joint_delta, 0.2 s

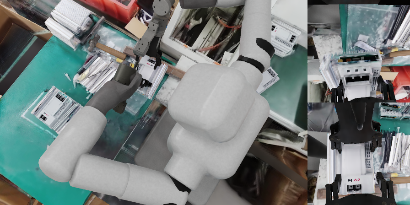R joints 51 65 -54 -116 23 35 71, 320 -123 343, -6 56 -83, 99 12 1, 71. L joints -113 17 119 -109 74 -46 -1, 310 -57 313, 4 -30 -95, 99 12 0, 67. Camera 71 205 1414, 13 -19 -97, -84 -55 0

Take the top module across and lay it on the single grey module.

R500497499499501502499501 L500500500500500500500459
